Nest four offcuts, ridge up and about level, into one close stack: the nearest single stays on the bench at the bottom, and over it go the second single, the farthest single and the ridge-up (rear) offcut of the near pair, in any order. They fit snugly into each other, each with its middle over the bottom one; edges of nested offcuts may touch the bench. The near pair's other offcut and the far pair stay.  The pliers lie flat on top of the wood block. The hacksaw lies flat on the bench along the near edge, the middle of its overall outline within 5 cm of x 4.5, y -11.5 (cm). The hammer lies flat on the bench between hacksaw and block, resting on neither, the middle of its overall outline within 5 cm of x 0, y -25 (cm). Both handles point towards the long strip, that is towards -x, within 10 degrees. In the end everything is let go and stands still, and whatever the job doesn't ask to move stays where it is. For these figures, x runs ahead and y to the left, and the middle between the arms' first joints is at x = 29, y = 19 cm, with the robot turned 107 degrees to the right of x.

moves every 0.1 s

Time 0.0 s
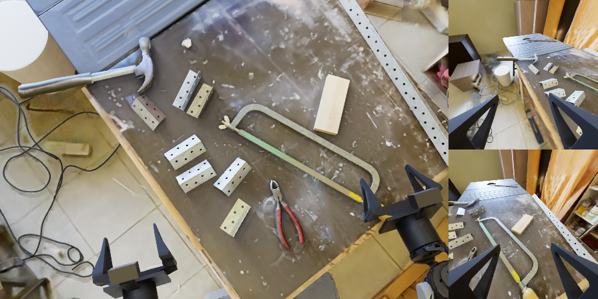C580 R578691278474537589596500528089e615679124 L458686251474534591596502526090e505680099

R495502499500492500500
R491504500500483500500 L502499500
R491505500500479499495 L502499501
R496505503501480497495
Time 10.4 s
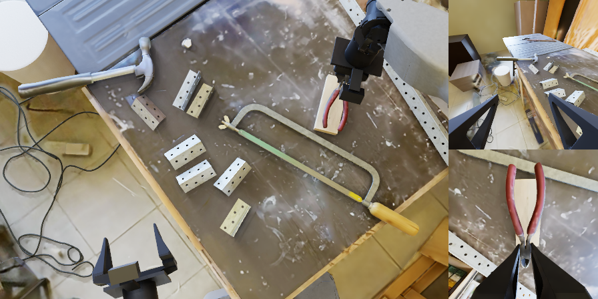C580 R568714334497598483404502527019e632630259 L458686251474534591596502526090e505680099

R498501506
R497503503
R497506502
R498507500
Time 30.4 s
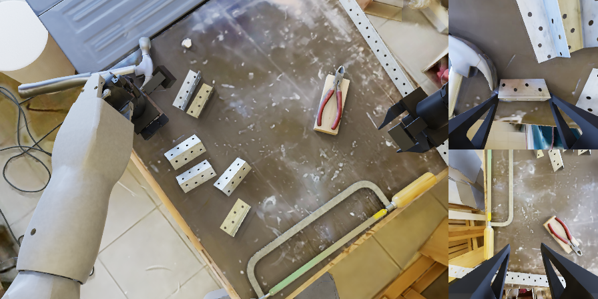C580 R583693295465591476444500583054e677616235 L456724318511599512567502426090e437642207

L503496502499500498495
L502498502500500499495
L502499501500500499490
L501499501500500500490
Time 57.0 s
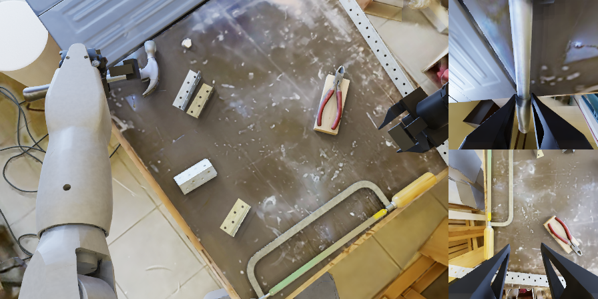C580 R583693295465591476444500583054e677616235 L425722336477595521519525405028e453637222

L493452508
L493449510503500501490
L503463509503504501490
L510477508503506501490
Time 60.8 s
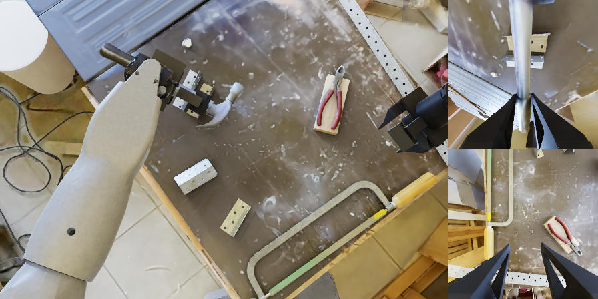C580 R583693295465591476444500583054e677616235 L470707330499594533451528417028e437638211

L535500494500514500490
L532499496500513500490
L535497497500514499490
L539496498501516499490
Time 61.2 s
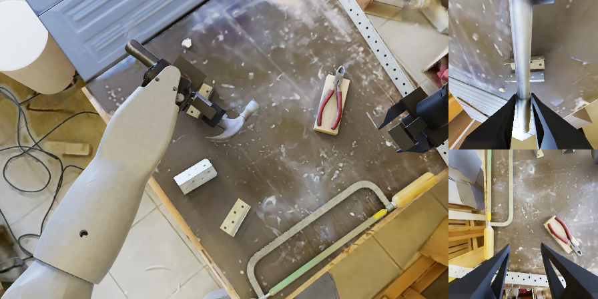C580 R583693295465591476444500583054e677616235 L481708328504595532437527427028e438638211

L536495498501514499490e509504504
L537496497500514499490e510504504
L540499495500514499490
L536501494500513499490
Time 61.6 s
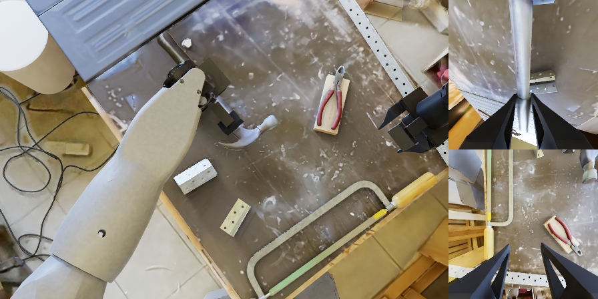C580 R583693295465591476444500583054e677616235 L492708327509595531425527439028e441639213

L538499494500514499490
L539497496500515499490
L535495498500513499490
L538495497501514499490
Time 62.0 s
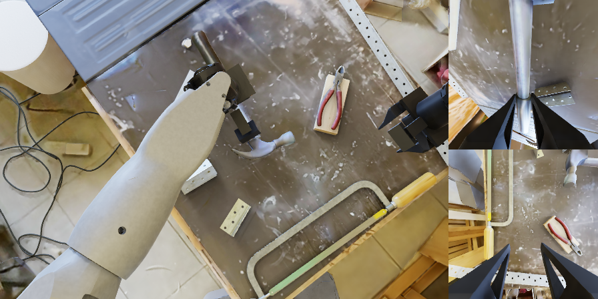C580 R583693295465591476444500583054e677616235 L507708324516595528414527457028e445639216

L540497496501516499490
L535499496500514499490
L537502495499513498490
L538505496500514499490
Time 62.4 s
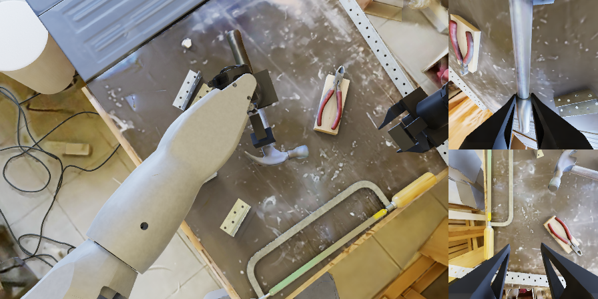C580 R583693295465591476444500583054e677616235 L518709322521595524408528472028e449639218

L533505496500513500490
L531513496500514499490
L528522497500516499490
L520521498499513500490
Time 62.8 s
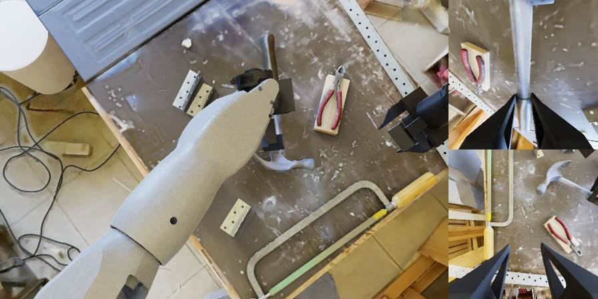C580 R583693295465591476444500583054e677616235 L530716320526595519404528495028e456639222

L511518498499505500490
L507514500e506495506
L504512501e504493506
L501507501
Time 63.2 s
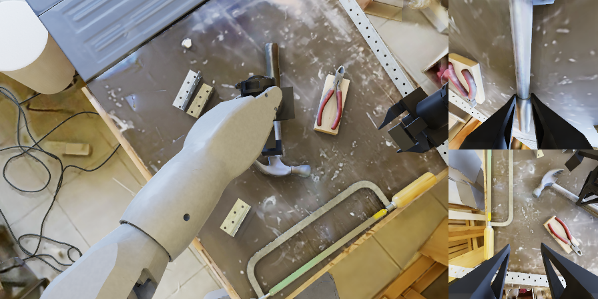C580 R583693295465591476444500583054e677616235 L531723319526595518404527497028e458639224

L503501503
L504499503
R495502512502492498500 L505499501499500499521
R491504524503485495500 L505499500499500499521
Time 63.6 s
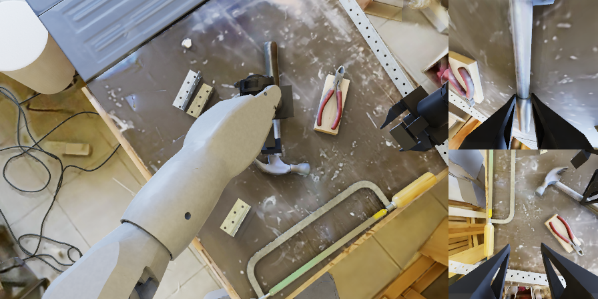C580 R585695297470592474439502579054e675617237 L531722321527595519404528497037e459638224

R485504531505483495500 L504484500500500499519
R478500529505483497500 L501474498
R485499520504488498500 L501479495e489486503
R489501519504490498500 L485483492498498503500e482485500
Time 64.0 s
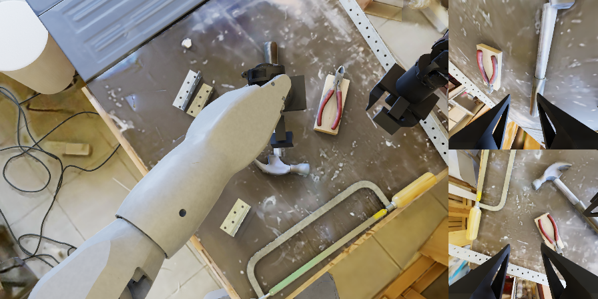C580 R579695308479595476424500565054e665619246 L534710322529594520404530498047e456634225

R492503519504488497500 L473484488498496505500
R493504520503488496500 L472485486498496504500
R486502519503488498500 L468492484498496505500
R486500521504487499500 L465498481498496505500
